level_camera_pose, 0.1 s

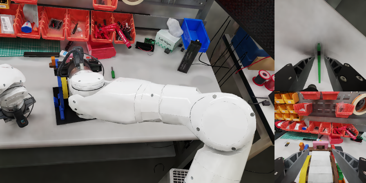R -103 628 568, -26 50 83, 95 0 30, 65. L -313 842 454, -19 97 18, -77 -3 -64, 26. Camera 858, 15 79 60, 98 -18 0
R474657392474550583595500530065 L422711363481597518423497436026

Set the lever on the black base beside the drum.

R474657392474550583595500530064 L422711364481597518423497436022
